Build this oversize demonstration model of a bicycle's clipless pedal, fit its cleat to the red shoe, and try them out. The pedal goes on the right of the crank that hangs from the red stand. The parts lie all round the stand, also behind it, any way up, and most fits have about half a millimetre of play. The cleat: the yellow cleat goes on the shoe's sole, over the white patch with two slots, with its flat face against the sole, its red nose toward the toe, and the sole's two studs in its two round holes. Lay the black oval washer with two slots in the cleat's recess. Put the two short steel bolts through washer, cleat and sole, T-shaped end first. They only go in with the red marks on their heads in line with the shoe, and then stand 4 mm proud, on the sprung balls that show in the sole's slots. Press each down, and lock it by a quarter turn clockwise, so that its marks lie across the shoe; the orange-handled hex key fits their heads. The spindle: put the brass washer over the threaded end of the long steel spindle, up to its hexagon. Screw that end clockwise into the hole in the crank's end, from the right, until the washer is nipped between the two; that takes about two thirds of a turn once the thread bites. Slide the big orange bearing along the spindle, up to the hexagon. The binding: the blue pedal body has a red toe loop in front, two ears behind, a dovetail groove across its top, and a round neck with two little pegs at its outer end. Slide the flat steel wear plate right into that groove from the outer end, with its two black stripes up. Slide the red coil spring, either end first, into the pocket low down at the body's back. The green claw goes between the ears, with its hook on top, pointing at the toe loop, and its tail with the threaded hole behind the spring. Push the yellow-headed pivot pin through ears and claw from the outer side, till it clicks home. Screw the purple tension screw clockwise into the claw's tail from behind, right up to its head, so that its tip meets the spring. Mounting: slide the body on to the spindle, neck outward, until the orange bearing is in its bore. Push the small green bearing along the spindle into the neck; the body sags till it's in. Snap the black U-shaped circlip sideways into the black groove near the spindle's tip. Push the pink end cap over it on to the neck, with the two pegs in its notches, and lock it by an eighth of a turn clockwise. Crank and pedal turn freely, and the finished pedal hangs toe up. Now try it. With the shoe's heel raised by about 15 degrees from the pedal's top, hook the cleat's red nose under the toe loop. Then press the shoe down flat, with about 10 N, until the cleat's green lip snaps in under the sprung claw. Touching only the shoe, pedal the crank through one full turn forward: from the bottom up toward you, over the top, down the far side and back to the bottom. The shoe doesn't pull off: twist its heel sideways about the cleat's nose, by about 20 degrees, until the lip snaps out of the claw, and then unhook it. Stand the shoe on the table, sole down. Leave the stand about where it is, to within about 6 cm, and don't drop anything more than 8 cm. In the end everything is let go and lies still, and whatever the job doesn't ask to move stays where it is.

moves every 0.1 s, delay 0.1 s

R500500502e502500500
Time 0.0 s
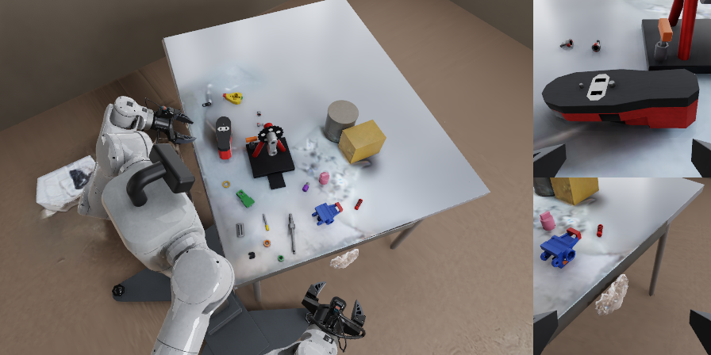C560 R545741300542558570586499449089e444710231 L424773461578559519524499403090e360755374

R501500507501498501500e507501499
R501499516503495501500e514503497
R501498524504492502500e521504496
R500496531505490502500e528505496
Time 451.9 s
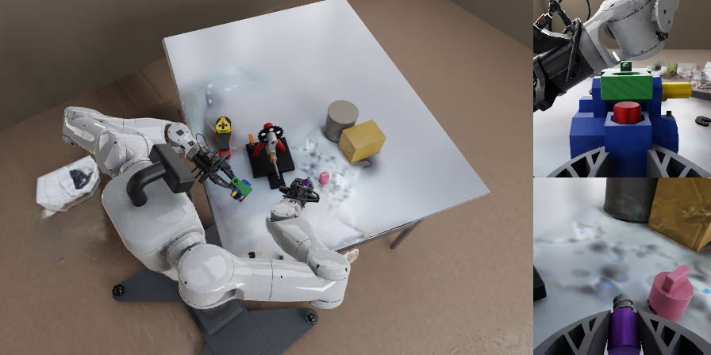C560 R534789413540542582592484463019e532712303 L468773399576525440438504422025e348720424

R501482498502491484490
R502481498501492483490
R499481498501492483490
R497480498502491484490
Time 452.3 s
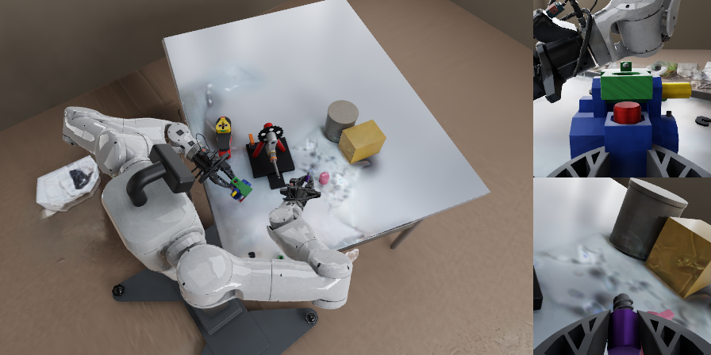C560 R534781413538530588589462474019e533708302 L468773399576525440438504422025e348720424

R496481497503491484490
R496480497504491484490
R494481497503491484490
R495480497503491484490
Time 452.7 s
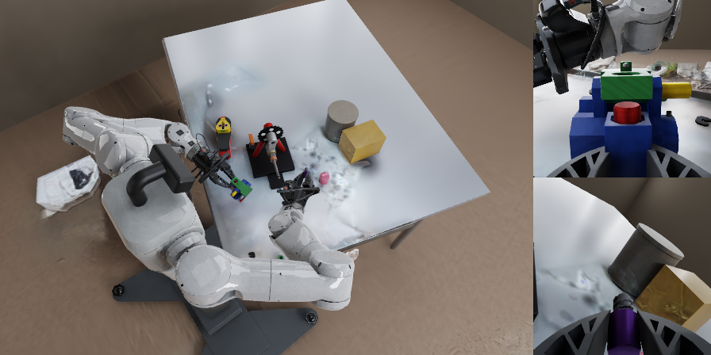C560 R532772413531517594580442484019e533704301 L468773399576525440438504422025e348720424

R494480497503491485490
R494481497504491485490
R492481497505491484490
R492482496504491484490
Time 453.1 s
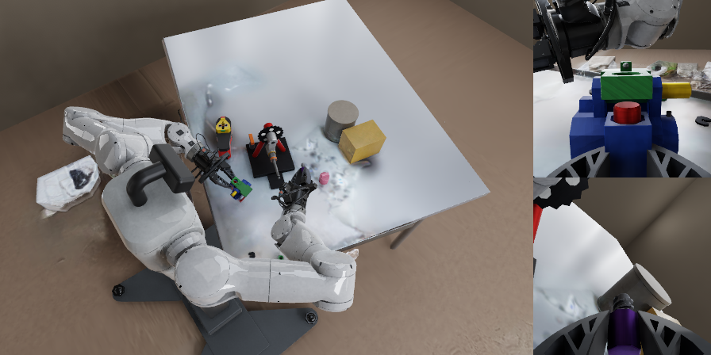C560 R529764412520505598566426490019e533701299 L468773399576525440438504422025e348720424

R493481496504491485490
R493480496505491485490
R492482496505491485490
R492482496505491485490
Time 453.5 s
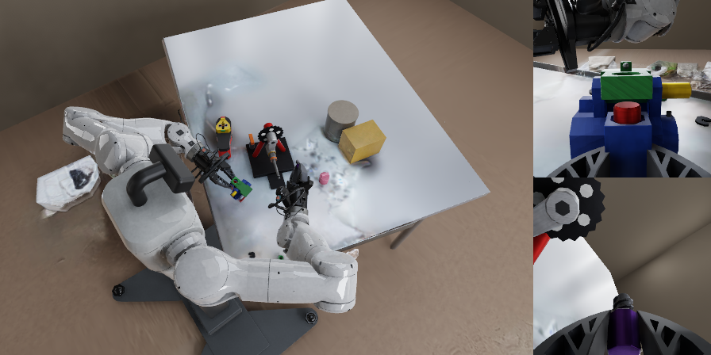C560 R524756411506495600549413493019e534697298 L468773399576525440438504422025e348720424

R492482496506491485490
R492482496506490485490
R491483497506490485490e500489504
R491483497506490485490e500489505
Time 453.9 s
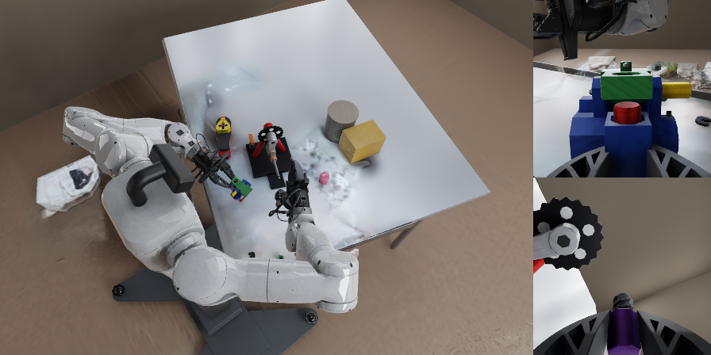C560 R520749409489486598530405490019e533694298 L468773399576525440438504422025e348720424

R489484497506490485490
R490483497507490486490
R489484498507490486490
R489484498507489486490
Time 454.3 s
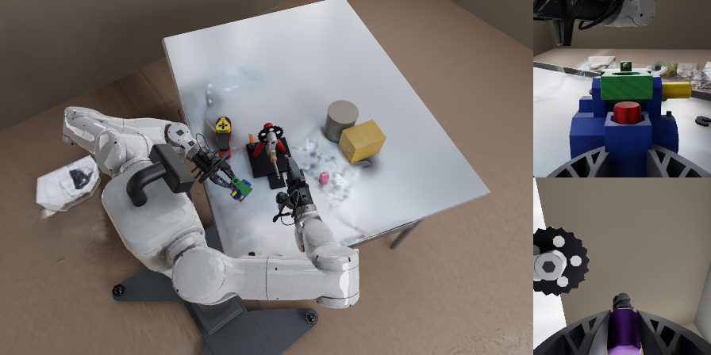C560 R515742408471481594512402483019e533690300 L468773399576525440438504422025e348720424

R488484498507489486490
R487484498507490486490
R485485497508489486490
R485485497508489486490
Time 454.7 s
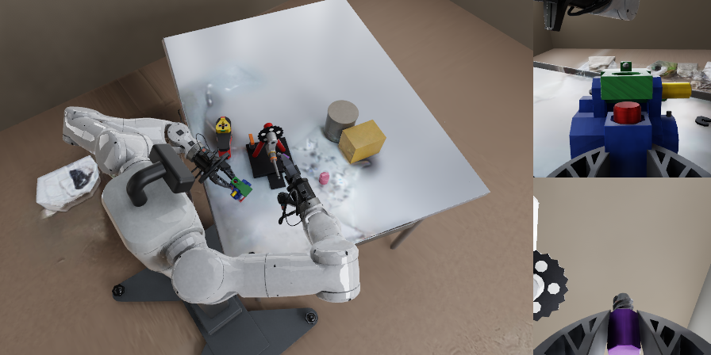C560 R509735406452479585496404473019e533687302 L468773399576525440438504422025e348720424

R484486497508489487490
R482486496508489487490e500497500
R485490496507491489490e500500497
R490490496506493492490
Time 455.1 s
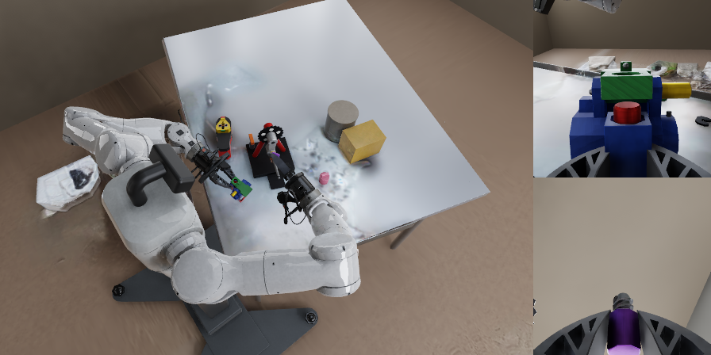C560 R502730405435480574483410461019e532685304 L468773399576525440438504422025e348720424

R489493495505493493490
R491495497504495494490
R491496497504495494490e501502496
R488495495505494493490e501503495
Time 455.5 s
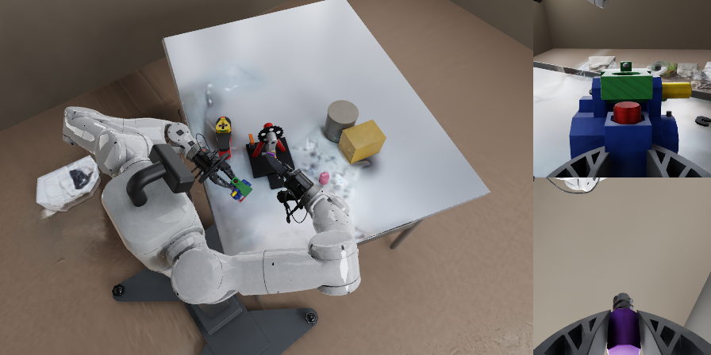C560 R497728403427482566479415453019e532684305 L468773399576525440438504422025e348720424

R489494495505494493490
R492496497504496495490
R491496496504495495490
R488497494505494493490
